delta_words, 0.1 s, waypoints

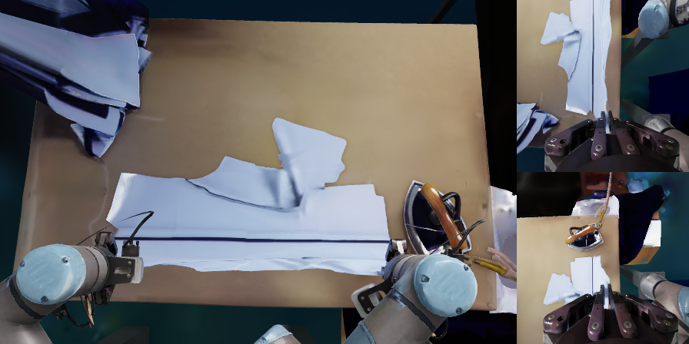R 262 931 -36, 4 100 1, -2 1 -100, 9. L -266 957 -22, 0 100 1, -2 1 -100, 9. Camera 1250, 2 99 17, 100 -2 0

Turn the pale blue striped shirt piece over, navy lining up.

R right 30 up 110 tipaway 3 tipright 1 close 9 L right 30 up 110 near 10 tipnear 1 cw 1 close 9
